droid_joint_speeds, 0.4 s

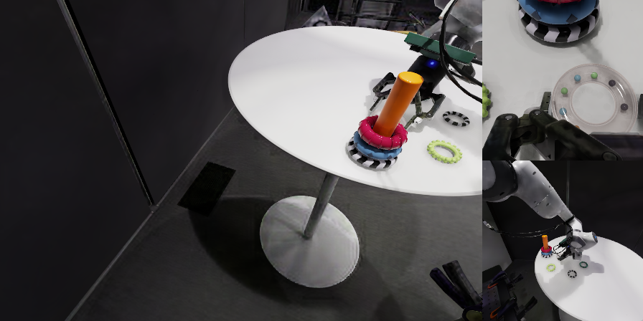R joints -15 52 -1 -88 41 109 35, 598 -29 12, -17 69 -71, 97 23 0, 88. Camera 284 527 414, 62 -29 -73, -42 -91 1

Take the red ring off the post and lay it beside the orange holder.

[0.01, -0.18, -0.06, -0.09, -0.06, -0.06, 0.04, 0.00]
